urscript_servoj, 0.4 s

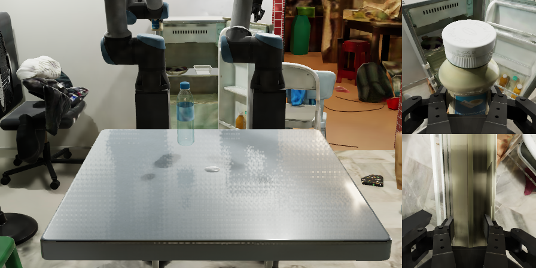R joints -193 -48 52 -84 -81 -39, 755 -245 252, -12 19 -98, 41 -89 -22, 36. L joints -185 -100 143 -185 -111 15, 458 261 303, 71 -41 -57, -50 -87 1, 44. Camera -2289 47 562, 95 0 -30, 0 -100 -1
servoj([-3.3703, -0.8436, 0.9024, -1.4730, -1.4140, -0.6747]) # right
rq_move(148) # right
servoj([-3.2260, -1.7478, 2.4993, -3.2336, -1.9312, 0.2627]) # left
rq_move(124) # left

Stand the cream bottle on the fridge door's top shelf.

rq_move(254) # right
servoj([-3.4468, -1.4909, 2.3520, -3.3386, -1.9258, 0.2601]) # left
rq_move(243) # left
